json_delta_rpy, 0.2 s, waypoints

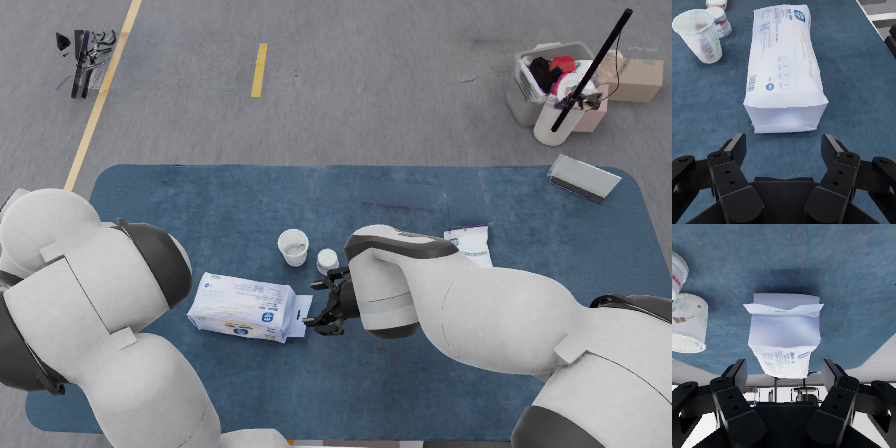R 335 120 150, 13 75 -64, -98 18 0, 70. L 390 453 132, -12 -64 -76, -98 18 0, 69. Camera -12 53 1108, 49 2 -87, 2 -100 -1

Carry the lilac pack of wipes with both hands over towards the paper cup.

{"right": {"position": {"x": -0.7, "y": -0.2, "z": 0.2}, "rotation": {"roll": -0.1, "pitch": 0.0, "yaw": 0.0}, "grip": 1.00}, "left": {"position": {"x": 0.1, "y": 0.2, "z": 1.9}, "rotation": {"roll": 0.1, "pitch": -0.1, "yaw": 0.0}, "grip": 0.99}}
